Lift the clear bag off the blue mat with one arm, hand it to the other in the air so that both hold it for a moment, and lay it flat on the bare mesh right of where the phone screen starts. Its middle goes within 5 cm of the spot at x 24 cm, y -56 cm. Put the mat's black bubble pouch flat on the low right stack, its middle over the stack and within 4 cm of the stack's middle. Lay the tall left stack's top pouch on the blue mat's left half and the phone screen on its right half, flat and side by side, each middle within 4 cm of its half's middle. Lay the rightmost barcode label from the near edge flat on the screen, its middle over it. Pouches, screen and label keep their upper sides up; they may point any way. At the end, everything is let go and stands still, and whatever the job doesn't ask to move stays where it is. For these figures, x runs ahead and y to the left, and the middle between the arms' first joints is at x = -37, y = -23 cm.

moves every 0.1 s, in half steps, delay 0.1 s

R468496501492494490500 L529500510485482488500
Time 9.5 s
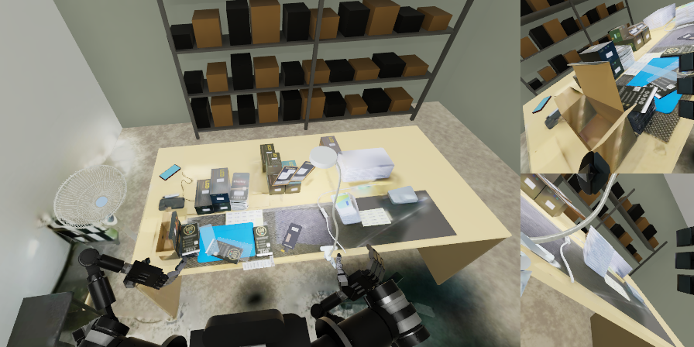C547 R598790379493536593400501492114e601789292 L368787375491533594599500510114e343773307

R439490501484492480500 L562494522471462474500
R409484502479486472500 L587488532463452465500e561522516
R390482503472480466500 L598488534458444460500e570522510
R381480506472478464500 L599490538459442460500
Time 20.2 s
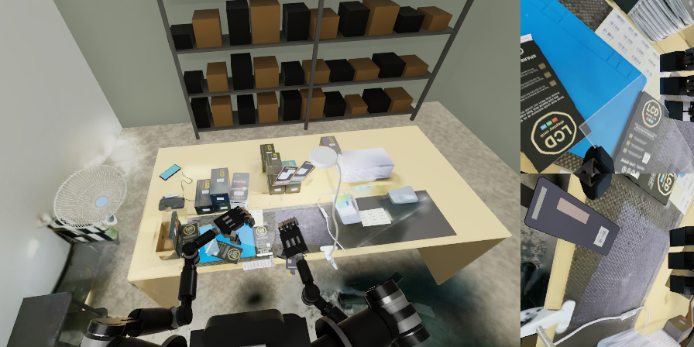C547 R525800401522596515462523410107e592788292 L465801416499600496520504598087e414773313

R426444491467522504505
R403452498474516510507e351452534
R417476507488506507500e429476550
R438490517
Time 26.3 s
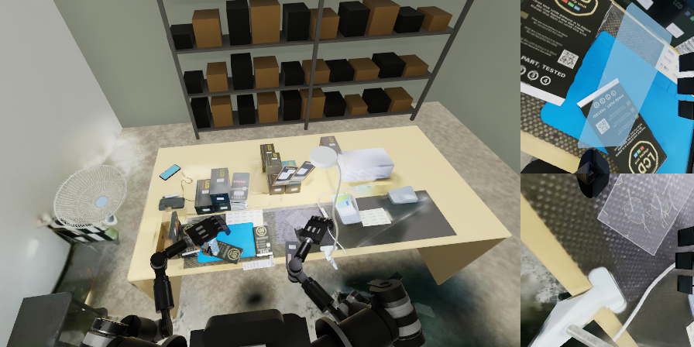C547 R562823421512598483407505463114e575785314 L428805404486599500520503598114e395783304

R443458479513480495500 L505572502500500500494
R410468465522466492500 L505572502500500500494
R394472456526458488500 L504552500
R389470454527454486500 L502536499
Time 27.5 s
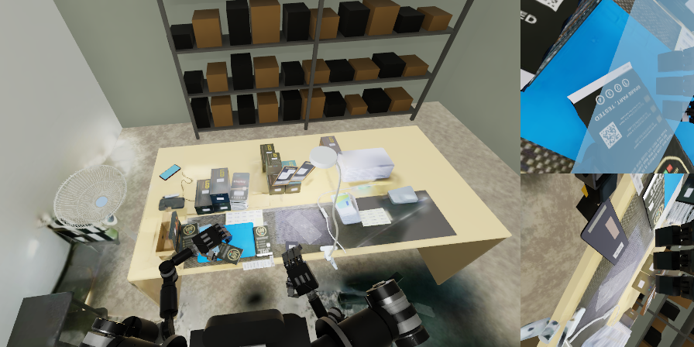C547 R531816376511579561485562423074e624784302 L432823405487599505521498598083e397784302

R503530484509488497500e493504475 L522444502
R500506494 L523444504
L512468504
L503492501
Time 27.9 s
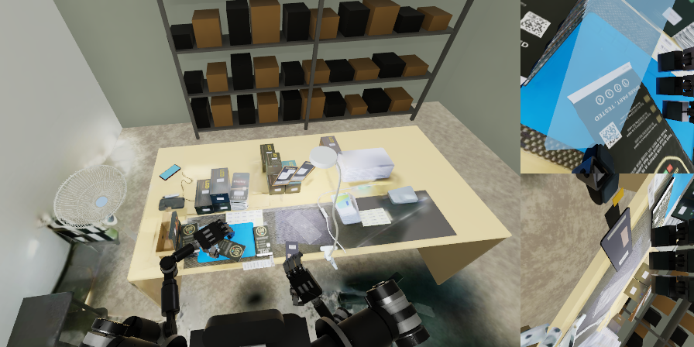C547 R532821373508574566493567426071e624784301 L436812406486599505521498598083e400783302

hold
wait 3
R501514519508500499500 L529500510497492503500
R499528539516500498500 L560498518494482507500
R498522548515500499500 L586494526494476507500
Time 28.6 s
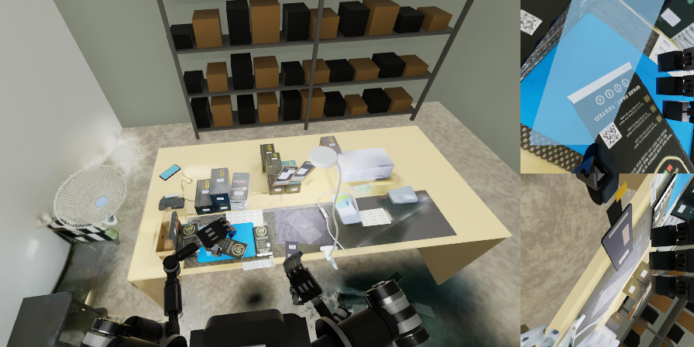C547 R533823376508572569493570429071e622785302 L440812407484599502516500599083e405781301

R498514548511500500500e454512509 L600492533496470506500
R500504547506500500500e467508504 L609492534497468503500
R503500544 L610492532498470501500
R505500543500500500496 L610492532500468500500e549464499
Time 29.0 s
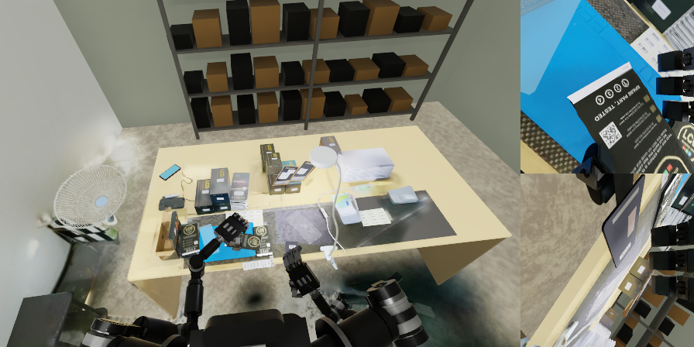C547 R532826386508567574494574433071e613787305 L462811414481598495494503600083e423774299

R505500541 L610494532501468497500e511480519
R503500525502502499482 L593506532507476497500
R501498508502502499481 L581522528510480492500
R501500502500500500483 L540554521508488499500e418478612
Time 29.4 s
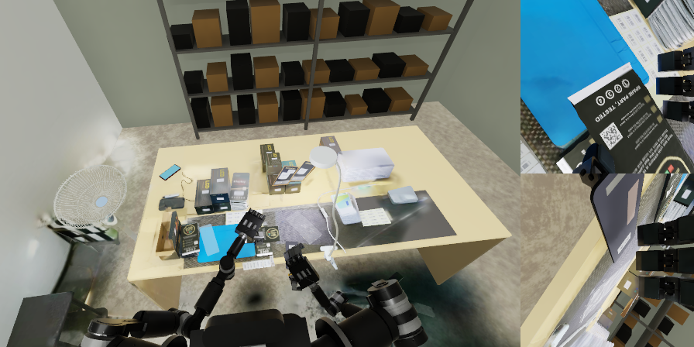C547 R533826393509567574493575434046e612787309 L487810419487599494476503597083e423770306

R500498500500500500480 L508554527511494507500e468460580
R500496500500500500485 L501534515507500506509
R500496500500500500481 L498518505503500503509
R500496500 L501506497503500501521
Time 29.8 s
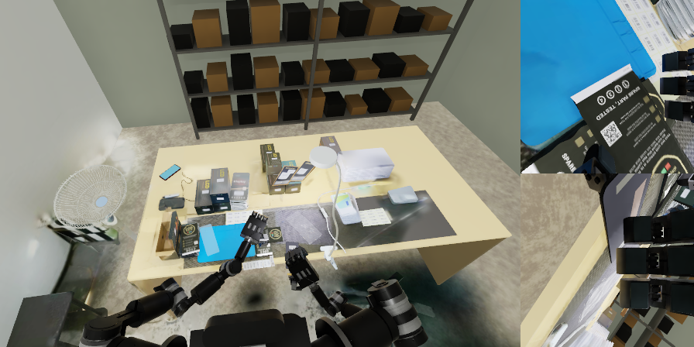C547 R533825393508567574493575434007e612787309 L489820423486599497471498596090e414765321

L500500494501500502520
L499480496498500501505
R502498499 L497462497
R502498499500500500496 L475450490502500499500
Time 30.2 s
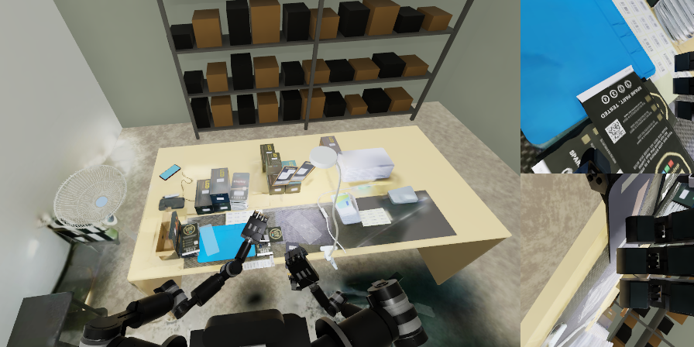C547 R533824393508567574493575434006e612787309 L489816422483599499472497596109e413769316

L454448481503502503500
L424462467508502504493
L401474458512502504493
R500476496 L390478458519504506496
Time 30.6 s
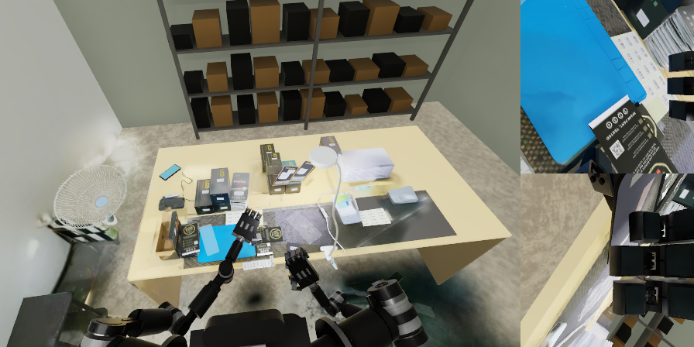C547 R533824393508566574493575434000e613787309 L476806418480598505473489596102e410777304

R499452492 L390478458525504504495
R500442489e547488478 L383478460526504507496
R505438490e547486478 L383478460527504509495e320510488
R505442490 L383480460529504510496
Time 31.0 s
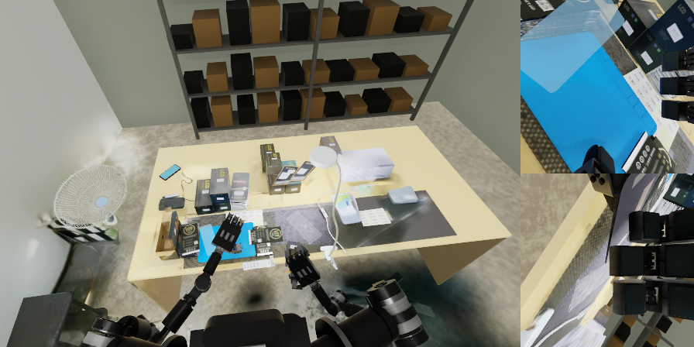C547 R533814391508567574493575434000e620785306 L453801409478595522476473593091e382785294

R504448492 L382484465530502512495
R503472497 L385490466531504510496
R501494497 L387494467531504510493
L391500470536504510495
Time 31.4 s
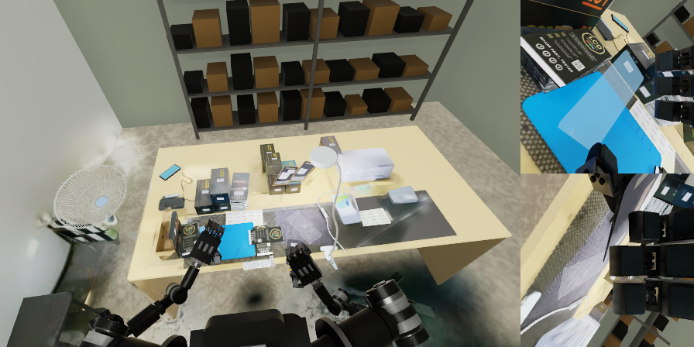C547 R533805389507567574493575434000e626783305 L429797401475587543480452585078e348777294

L398506472539504507492
L414506476537502503496
L432506478532502501495
L464504488517502500500
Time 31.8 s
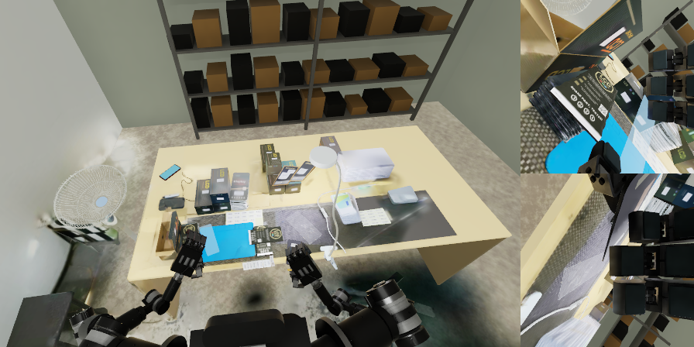C547 R533805389508567574493575434000e626783305 L407798395474569567484428568066e334769292

L490500497
hold
hold
R470500516495496498500 L490520512500500500490
R439498531490494495500 L478542527500500500490
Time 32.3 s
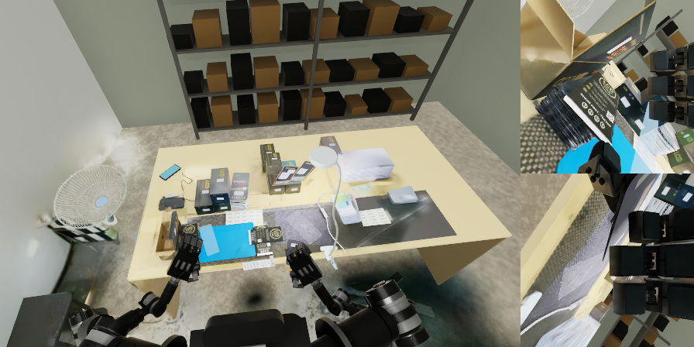C547 R532806390508567573494574433000e625783305 L405800395474568569484427567060e334770292

R416494544488492496500 L476548532501500502491
R401494550485490495500 L478548532501500502489
R399494550485490493500 L488540519
R399494548483490496500 L498532507
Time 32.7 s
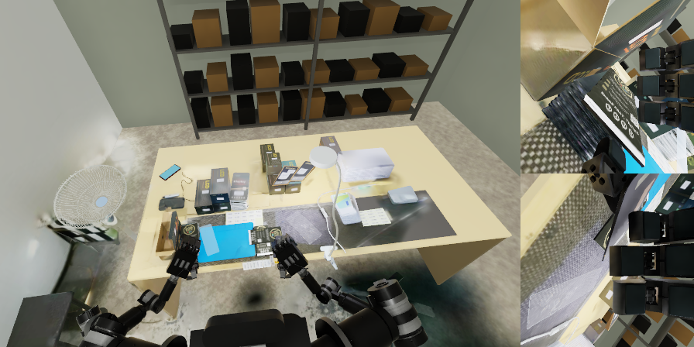C547 R514806399507574567501567426000e616785314 L400810401474568568485427567044e339772295

R397494549483490496500 L503518503500500500494
R395494552485490495500 L510504503500500500494
R395492552485490495500 L511498502500500500492
R397490551485492495500 L512496504499500498491
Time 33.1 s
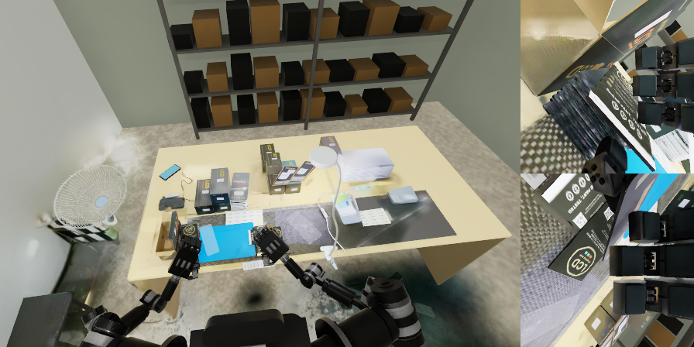C547 R492805410505582557509557418000e601784326 L401812402474567569485426566031e343774296

R399494548485492495500 L512496504500500500493
R398496547485490495500 L511496502500500500490
R418510537492492495500 L508498504500500500496
R435520531497496497500 L505500502500500500494
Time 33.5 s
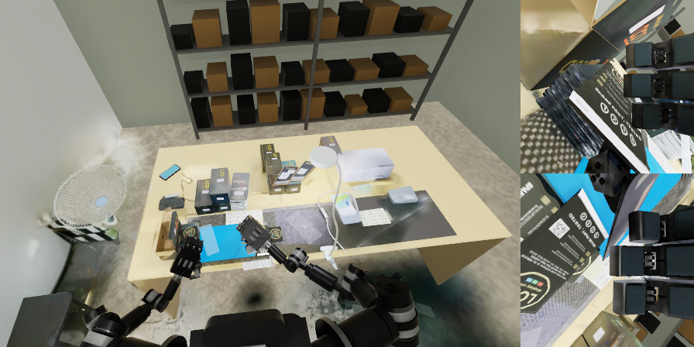C547 R472805421505588548517546413000e583778338 L403812403474568569485427566014e344775296

R450534521 L503498501
R460538513
R473520497501500502514 L500498500500500500492
R482504481501500502514e478506476 L500498500500500500492
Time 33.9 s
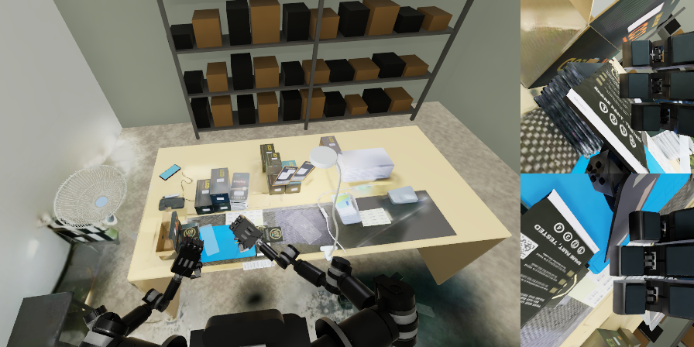C547 R463813424506588546518545412005e569773341 L404811403474568569485427566005e344775297

R493504469500500500518e499518468
R499506458504500499511
R502512454504500500506 L506488500
R505520456 L511474500
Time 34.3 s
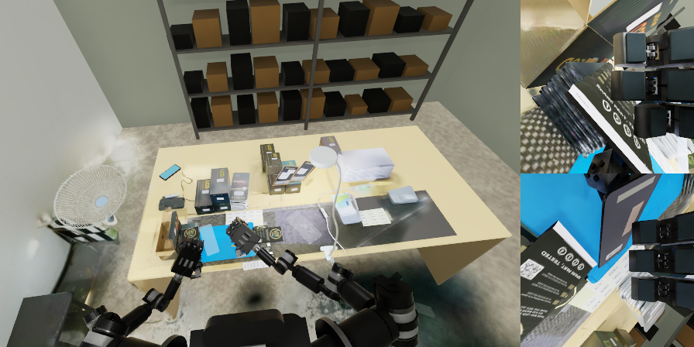C547 R460813417505587548518547414029e568776335 L405811403474568569485427566000e344775297

R506524457504500500500 L518472504
R503526456507500502500 L525472505
R501526457 L531476508
R501524457503498501500 L534480511
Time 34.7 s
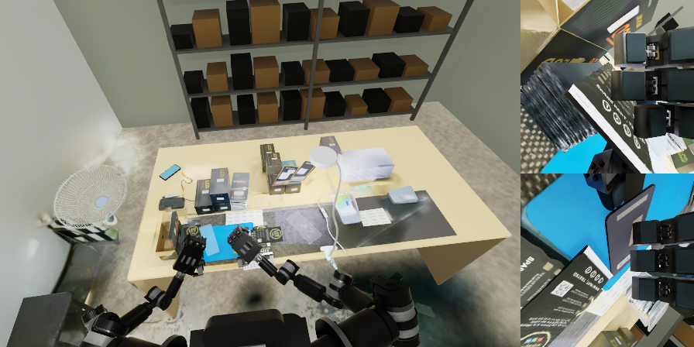C547 R462819407505585552517550415030e570780328 L410805404474568569485427566000e343774297

R505516456 L520488508
R503508452 L505496502
R511484460500500500515
R517456470500500500515
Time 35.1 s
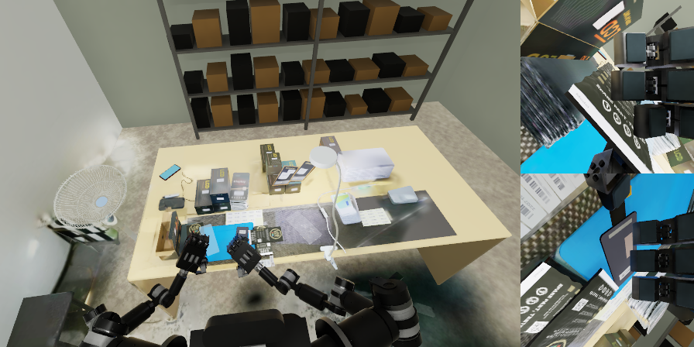C547 R462820398504585553518552416036e572783323 L413803405474568569485427566000e344774298

R523448481498500501519
R522446485498500501515
R512470493
R504494499
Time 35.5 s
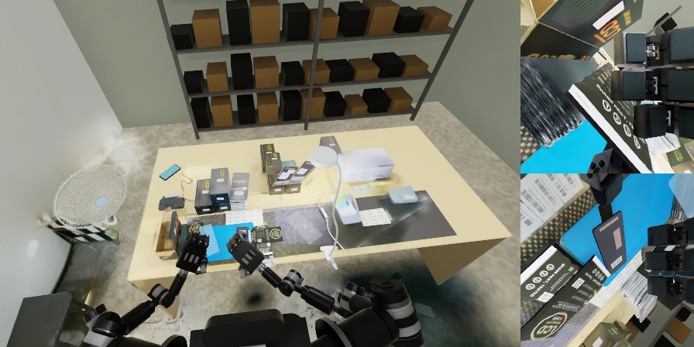C547 R465809394503585553518552416061e581786319 L413803405474568569485427566000e344774298

hold
hold
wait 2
R525502493505504502500 L525504505496508500500
R551504488510508503500 L552508513492516496500
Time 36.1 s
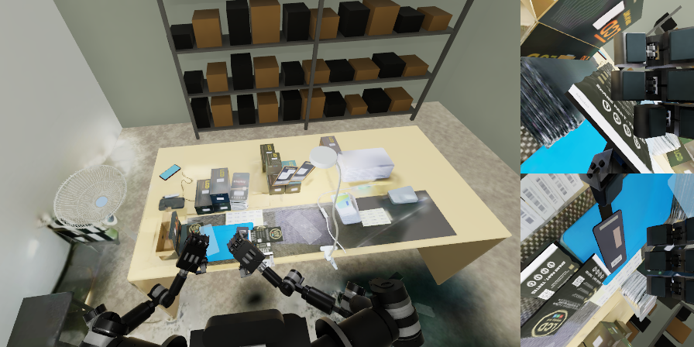C547 R468809394503584554517553417060e584786317 L414803406476569568486428568000e345774299

R575510483512512504506 L564514517490520497500
R589510480513516506506 L568518517490520497500
R594510478515516505500 L550528513495514498500
R596512477515516505500 L531538508498508501500
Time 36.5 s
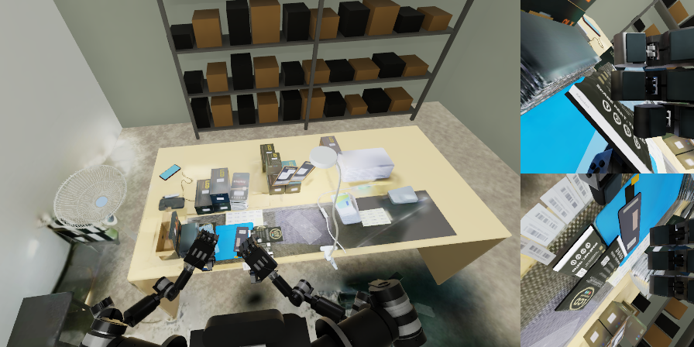C547 R483810390506579561507560421066e591789310 L426807409486574566493433574000e349774304

R589522480512514504505 L517544504
R580530485510510505505 L509546501
R562542494507506502500 L504540500499500498514
R544550498 L504534500499500498507
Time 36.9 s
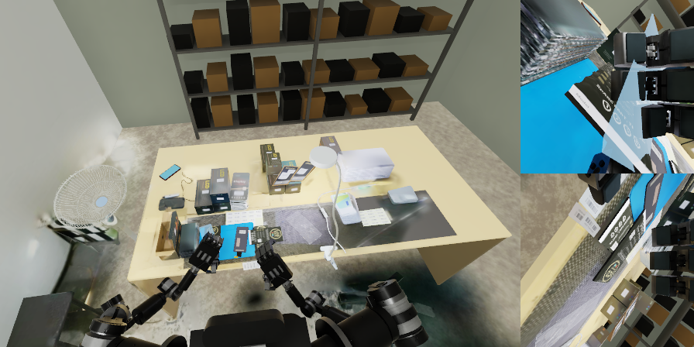C547 R501815387510574567498567426070e599789303 L430818409487575565496434575005e356776308

R532550501 L503520501496500500517e508494516
R527548503 L504506500491500499520e487488516
R513524501 L503500501491500499525
R504504500 L499500503494500500519
